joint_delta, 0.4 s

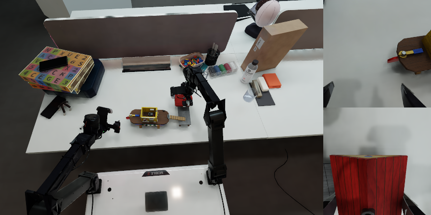R joints 10 129 117 -74 -10 -77, 443 -204 78, 1 18 -98, 100 -6 -1, 80. L joints -15 59 36 -16 2 3, 306 214 141, 72 -23 -65, -31 -95 -1, 87. Camera -124 -36 981, 50 -3 -87, -7 -100 -1

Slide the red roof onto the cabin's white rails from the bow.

R543439458489507554488 L500500500500500500501
